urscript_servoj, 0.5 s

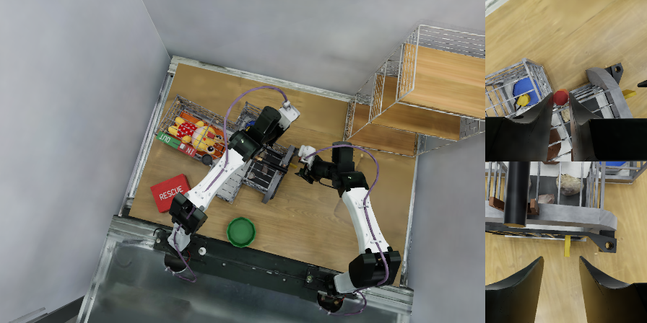R joints 18 109 87 -38 -44 -51, 391 -77 124, 12 77 -63, 99 -16 -1, 45. L joints -27 120 115 -37 7 6, 490 42 185, 59 -44 -67, -59 -81 1, 18. Camera 172 93 1117, 19 4 -98, 23 -97 0
servoj([0.3168, 1.9037, 1.5116, -0.6699, -0.7687, -0.8870]) # right
rq_move(116) # right
servoj([-0.4767, 2.0905, 1.9991, -0.6528, 0.1229, 0.1114]) # left
rq_move(199) # left

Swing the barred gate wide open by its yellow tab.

servoj([0.3176, 1.9271, 1.5011, -0.6497, -0.7294, -0.8772]) # right
rq_move(118) # right
servoj([-0.4654, 2.0561, 1.9718, -0.6419, 0.1304, 0.1152]) # left
rq_move(255) # left
